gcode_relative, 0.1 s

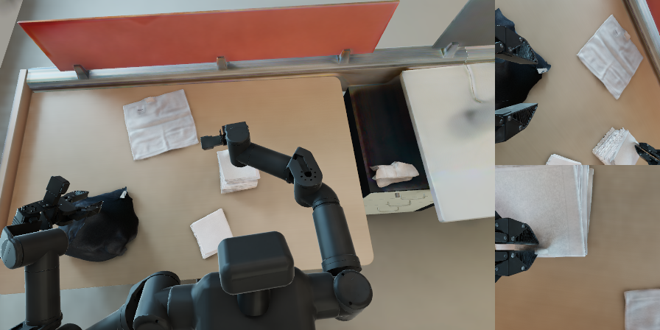R 570 28 224, 13 1 -99, 98 11 13, 9. L 336 515 410, 46 -30 -84, -57 -82 -2, 59. Camera 47 8 1441, 34 -2 -94, -6 -100 0

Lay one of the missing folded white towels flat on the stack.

T1 G91 G1 X-0.3 Y0.4 Z0.9 A-0.1 B0.1 C0.2 S0.0
T2 G91 G1 X-3.1 Y-28.3 Z-2.7 A1.6 B1.5 C-1.8 S60.1
